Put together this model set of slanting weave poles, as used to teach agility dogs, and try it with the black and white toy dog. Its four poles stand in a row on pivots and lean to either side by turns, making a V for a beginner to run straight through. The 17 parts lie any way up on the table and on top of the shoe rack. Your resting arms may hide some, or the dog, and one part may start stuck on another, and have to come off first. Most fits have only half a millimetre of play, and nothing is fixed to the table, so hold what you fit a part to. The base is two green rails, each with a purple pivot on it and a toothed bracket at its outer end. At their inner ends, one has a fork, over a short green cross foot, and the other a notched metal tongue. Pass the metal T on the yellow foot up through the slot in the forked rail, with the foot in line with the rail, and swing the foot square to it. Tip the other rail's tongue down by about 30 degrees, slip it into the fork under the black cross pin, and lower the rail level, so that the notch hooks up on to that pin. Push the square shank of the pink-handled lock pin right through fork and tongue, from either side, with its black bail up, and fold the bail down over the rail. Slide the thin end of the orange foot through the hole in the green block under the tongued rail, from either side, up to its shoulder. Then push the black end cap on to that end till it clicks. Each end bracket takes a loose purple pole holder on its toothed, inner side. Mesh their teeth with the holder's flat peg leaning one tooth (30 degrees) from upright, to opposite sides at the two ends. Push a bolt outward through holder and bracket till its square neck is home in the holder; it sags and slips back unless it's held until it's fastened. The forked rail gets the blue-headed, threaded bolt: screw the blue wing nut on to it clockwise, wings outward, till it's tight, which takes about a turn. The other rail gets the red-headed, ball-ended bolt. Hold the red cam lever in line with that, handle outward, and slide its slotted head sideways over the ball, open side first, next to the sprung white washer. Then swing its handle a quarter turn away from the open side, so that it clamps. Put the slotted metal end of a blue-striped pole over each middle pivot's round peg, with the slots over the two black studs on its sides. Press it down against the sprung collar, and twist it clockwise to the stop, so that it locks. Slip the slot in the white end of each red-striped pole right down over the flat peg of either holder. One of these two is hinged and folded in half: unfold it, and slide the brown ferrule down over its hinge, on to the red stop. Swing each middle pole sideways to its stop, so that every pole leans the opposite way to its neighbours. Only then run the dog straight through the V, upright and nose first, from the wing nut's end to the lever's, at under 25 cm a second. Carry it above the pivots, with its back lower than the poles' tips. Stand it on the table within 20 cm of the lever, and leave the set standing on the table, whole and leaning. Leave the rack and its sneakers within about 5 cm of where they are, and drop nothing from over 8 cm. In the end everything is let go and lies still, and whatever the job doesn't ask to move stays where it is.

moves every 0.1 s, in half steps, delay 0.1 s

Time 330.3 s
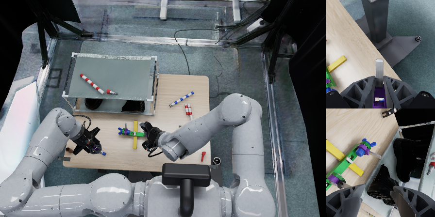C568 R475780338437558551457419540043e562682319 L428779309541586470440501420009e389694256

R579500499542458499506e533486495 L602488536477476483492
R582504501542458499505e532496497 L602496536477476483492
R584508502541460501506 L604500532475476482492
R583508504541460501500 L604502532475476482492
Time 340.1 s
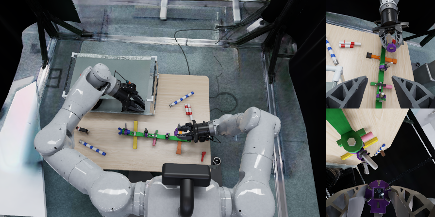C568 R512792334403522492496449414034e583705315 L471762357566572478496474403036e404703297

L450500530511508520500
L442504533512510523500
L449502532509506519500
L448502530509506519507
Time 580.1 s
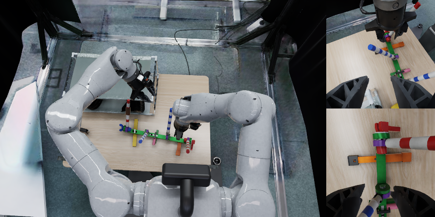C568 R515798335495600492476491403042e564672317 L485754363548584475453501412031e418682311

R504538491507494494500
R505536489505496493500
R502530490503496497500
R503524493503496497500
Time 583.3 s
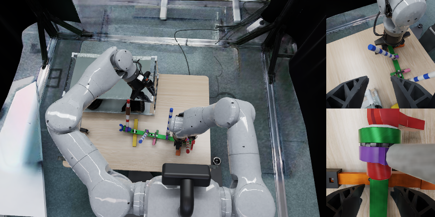C568 R516823332501600500481501402042e557691320 L485754363548584475453501412031e418682311

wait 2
R500500500497500501467
R500500500497500501467
R502500501500500500479
R502500501500500500488
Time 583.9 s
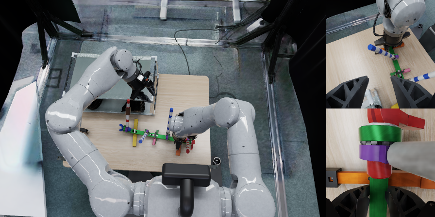C568 R516823332500600499481499402022e557691320 L485754363548584475453501412031e418682311

R502500501500500500488
R502500501500500500488
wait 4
R503500503501498498490
R502500505501494498490
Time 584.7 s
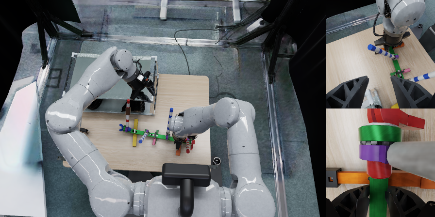C568 R516823332500600499481499402022e557691320 L485754363548584475453501412031e418682311

R504502506500490500490
R504500506500490500490
R504500506503490499490
R505500509503490499490
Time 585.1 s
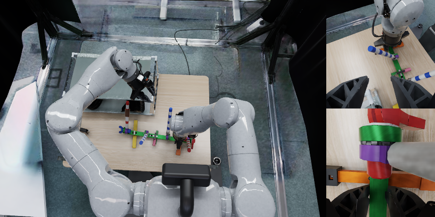C568 R516823333500600499488499401022e556690320 L485754363548584475453501412031e418682311

R504500506501490498490
R503500508501492498490
R502502505
hold
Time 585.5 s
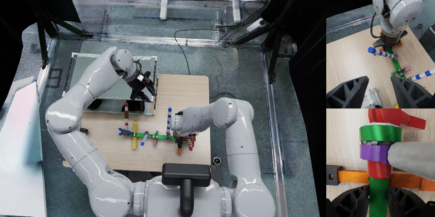C568 R516823334500600499493499400022e555690320 L485754363548584475453501412031e417682310

hold
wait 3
L478516490499496497500
L454532480498490495500
L441542474497488497500
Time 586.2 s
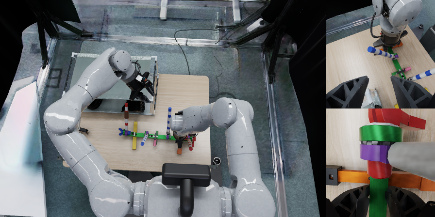C568 R516823334500600499493499400022e555690320 L481756362551583477456502410031e414683308

L445540472496490494492
L447540472496490494492
L444542473496488494495
L446540474496488494492
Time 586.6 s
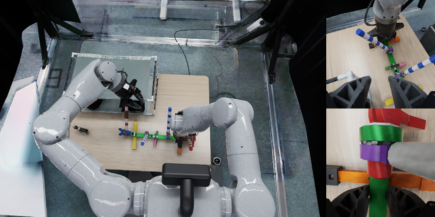C568 R516823334500600499493499400022e555690320 L470764357556581480464502407024e406687300

L442542473496488494492
L444542473496488494500
L444542473496488494493
L444542473496488494493
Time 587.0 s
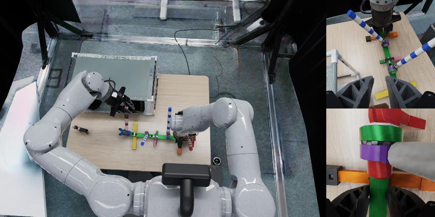C568 R516823334500600499493499400022e555690320 L459771352561577483471501404013e400690293

L443540475498488495500
L443540475498486495500
L441542474496486494500
L443542475496488494500
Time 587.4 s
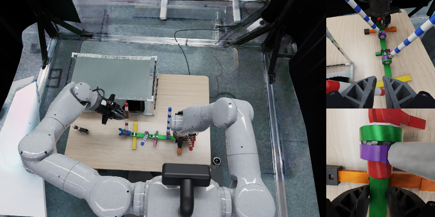C568 R516823334500600499493499400022e555690320 L448779347566574487480501402008e396694287

L446548483495488496492
L447554486495488496492
L451554487495490496500
L466560503497492497500
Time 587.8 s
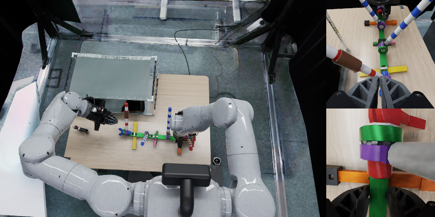C568 R516823334500600499493499400022e555690320 L438788345570571491487500401000e396698286

L480568515e522542534
L486566516e526546535
L491542511
L496532514
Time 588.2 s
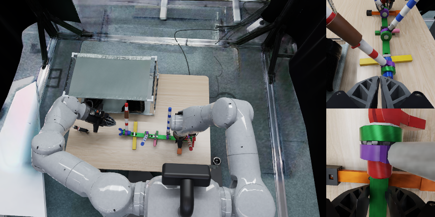C568 R516823334500600499493499400022e555690320 L435800348570571491489499401000e400704292

L498530514
L501530513
L498524510
L498520510
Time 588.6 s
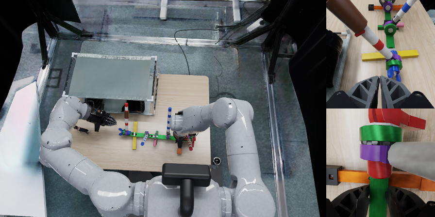C568 R516823334500600499493499400022e555690320 L435805350570571492489499401000e404709296

L499516508
L499514506
L500510504
L500510504
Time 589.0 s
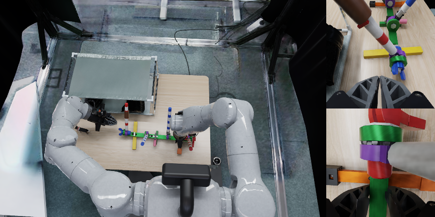C568 R516823334500600499493499400022e555690320 L435808352570571492489499401000e407712298

L499510506
L499510506
L500506504
hold
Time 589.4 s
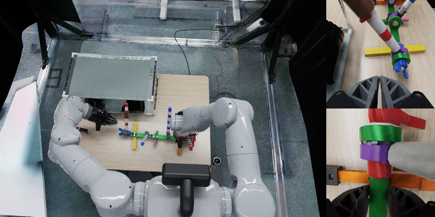C568 R516823334500600499493499400022e555690320 L435810353570571492489499401000e409713299

hold
hold
L514514497499498497500
L528530495
L532534492
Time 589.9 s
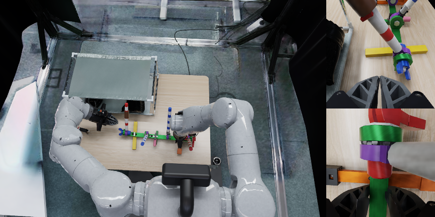C568 R516823334500600499493499400022e555690320 L438812353571570493490499400000e409715300

L526528492
L515512485
L507496479
L499484478
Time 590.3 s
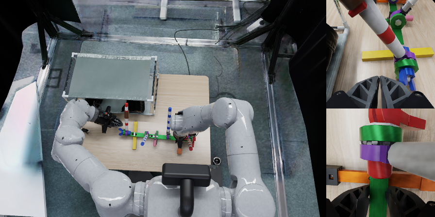C568 R516823334500600499493499400022e555690320 L441815350571570492490499401000e409715299

L498482480
L500484480
L499486482
L498488484
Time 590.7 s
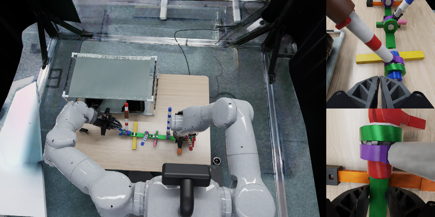C568 R516823334500600499493499400022e555690320 L441811347571570492490499401000e405711295

L497492486e483494479
L499496487e486496481
L501494487
L500498491
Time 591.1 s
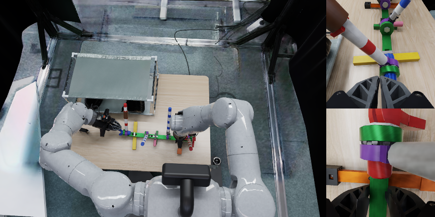C568 R516823334500600499493499400022e555690320 L441810345571570492490499400000e402710293

L500500496
hold
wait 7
L491492500
L486484503
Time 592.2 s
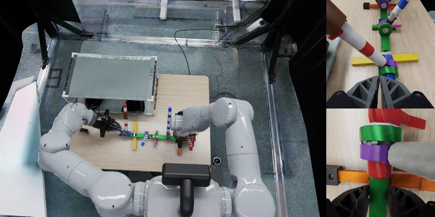C568 R516823334500600499493499400022e555690320 L441809344571570492489499401000e402709292

L475474507
L470468509
L480476511
L494490508
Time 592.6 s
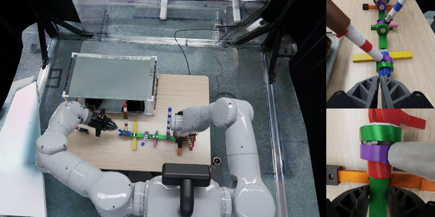C568 R516823334500600499493499400022e555690320 L435805344571570491490498401000e401708291

L502496505
L503496503
L503496503
L503496503
L502498505
L502498505
L502498505
L505498504
L505498504
L503498503
L503498503
L503498503
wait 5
R502500501500498500516
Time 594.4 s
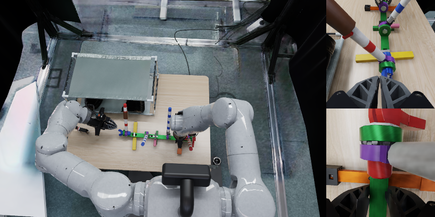C568 R516823334500600499493499400022e555690320 L436805345571570492490499401000e400707291

R502500501500498500516
R500500500500500500512
hold
hold
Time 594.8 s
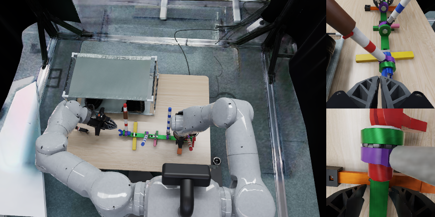C568 R517823334500600499494500400037e555689320 L436805345571570492490499401000e400707291

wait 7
R499478502
R499454502
R501442503
R501440503
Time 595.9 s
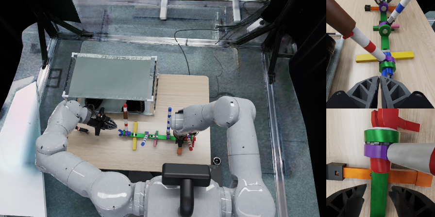C568 R516816334500600500494500400037e556684319 L436805345571570492490499401000e400707291

R502434501500500500509
R501424503500500500509
R501418503500500500515
R500416504502500501511
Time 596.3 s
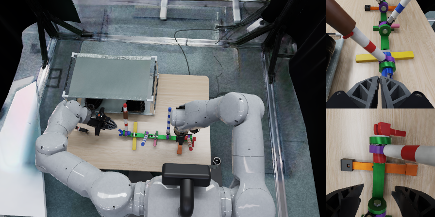C568 R517802334500600499494499400049e559673317 L436805345571570492490499401000e400707291

R500418504502500501515
R501418503501500498511
R501448503501500498506
R498480504e513492495
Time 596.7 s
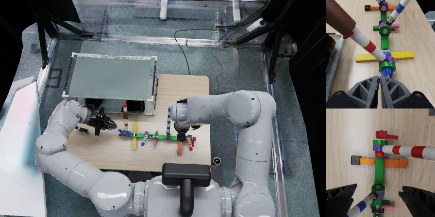C568 R516788335500600500493500400064e562663314 L436805345571570492490499401000e400707291

Re513504501
hold
hold
hold
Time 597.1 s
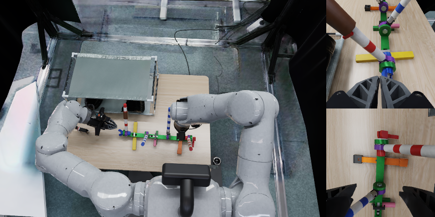C568 R516788335501600500493500400064e563662313 L436805345571570492490499401000e400706290

L477502499503500514500
L452504499505502528500
L444500498507506534514
L448500499507506534508
L451500498507506534510
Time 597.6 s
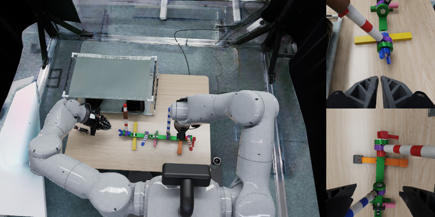C568 R517788335501600500493500400064e563662313 L425806345553585494487501401010e397702287

L451500498507506534500
L451500498507506534512
L448500499507506534509
L449500497507506534513
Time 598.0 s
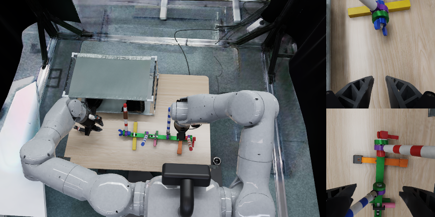C568 R517788335501600500493500400064e563662313 L413807345529596497483502402021e395699282

L449500497506506535508
L449502497506506535512
L451502498507506534509e493504482
L473500497503504519505e496508485
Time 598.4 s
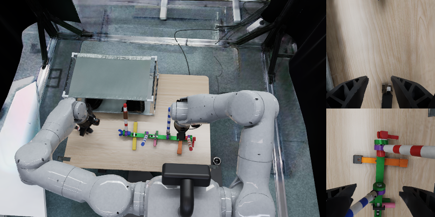C568 R517788335501600500493500400064e563662313 L401807345503600501478502402036e393697279

L479500497503502514506
L468502499504502521506
L467502496504504521500
L485502495501504512500
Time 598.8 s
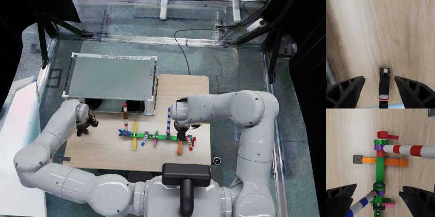C568 R517788335501600500493500400064e563662313 L396807345490599503476501403042e393698278

L486502496502502510500
L481502498501502512500
L482502496501500512500
L486500498502500510500
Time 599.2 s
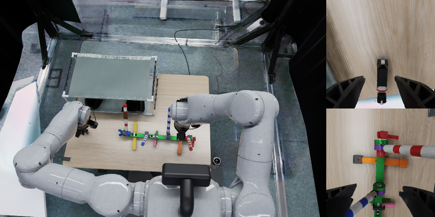C568 R517788335501600500493500400064e563662313 L392807345483598505476501403042e392698277

L490500498501502507500
L488502497501502507500
L488502497501502507500
L488502497501502507500
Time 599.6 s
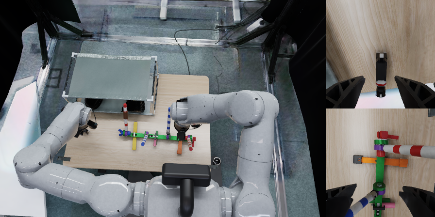C568 R517788335501600500493500400064e563662313 L390807345478597506474501403042e392698277

L493500497
L497500497
hold
L497502497
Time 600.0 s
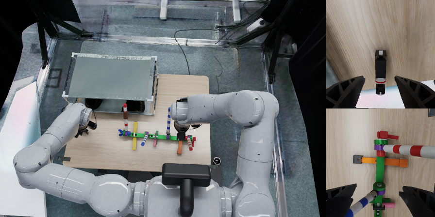C568 R517788335501600500493500400064e563662313 L389808345476597507474500403042e393698277

L497502497
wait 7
L495520502
L488538501
L486540496497500503500
L488532497
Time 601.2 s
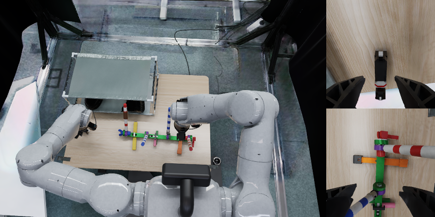C568 R517788335501600500493500400064e563662313 L388813345475597507474500404042e393699279

L493526501
L494522499
L496518500
L496516500
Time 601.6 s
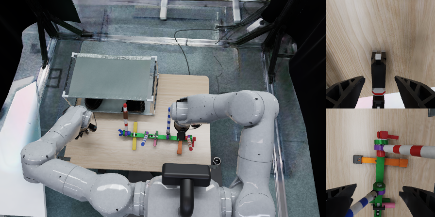C568 R517788335501600500493500400064e563662313 L386817345475597506474500404042e395701282

L496514500
L498512499
L498512499
L498512499
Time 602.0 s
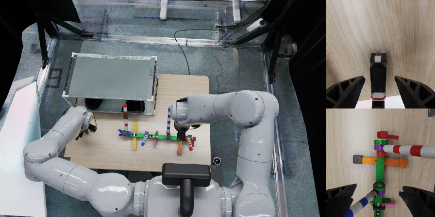C568 R517788335501600500493500400064e563662313 L386820346475597507474500404042e395702283

L498508499
hold
hold
hold
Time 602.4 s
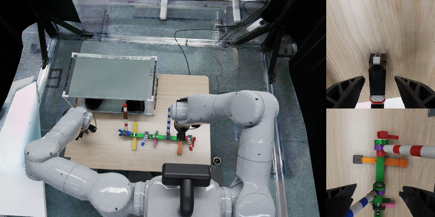C568 R517788335501600500493500400064e563662313 L385821345475597506474499404042e396703284

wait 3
L500500500500500500467
L500500500500500500467
L500500500500500500479
L500500500500500500490
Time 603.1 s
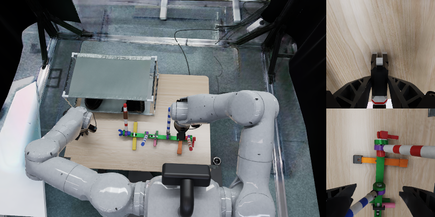C568 R517788335501600500493500400064e563662313 L386821345475597506474499404020e396703284

L500500500500500500490
L500500500500500500490
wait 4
R525494507 L500482500
R551488513 L500464500
R573484523 L503450503503506499490
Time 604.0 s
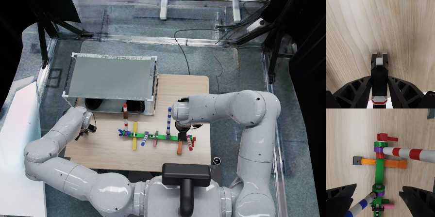C568 R521787335501600499494499400064e566661312 L385818344475597505474498403020e395701282

R579482524 L509444508503512499490
R585480524 L517452505503528499490
R585478524 L525462507503544499490
R585480526 L530474500501554498490
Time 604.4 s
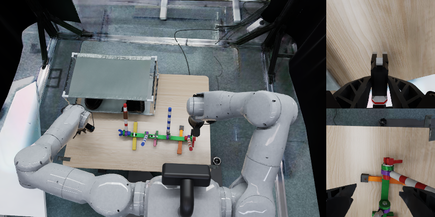C568 R537784339501600499494499400064e575657309 L388809345476597511455499411020e392698275

R581480524 L533480499501562498490
R579480524 L533482499501564498490
R578480527e543490477 L534482497501562498490
R576480527e541492476 L533480499503562499490
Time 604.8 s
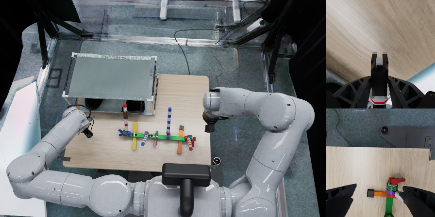C568 R553780343501600499495499400064e582654304 L394805345485597520420500440020e390697268

R574482526 L534482497502564501490
R571482522 L534482497500564500490
R569482521 L533480499501562498490
R557484520 L530478502503562499490
